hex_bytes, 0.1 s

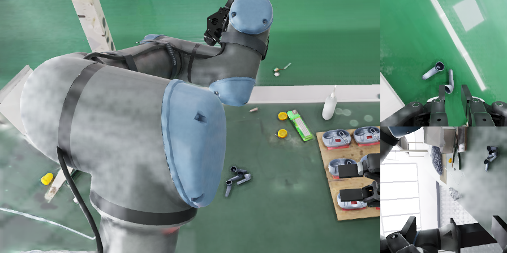R 186 728 339, -98 20 6, 20 98 -2, 87. L 64 861 725, 2 92 40, 54 -34 77, 22. Camera 879, -7 84 54, 100 9 0

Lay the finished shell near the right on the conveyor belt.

80080080080080080000180A8127D1800800800C04
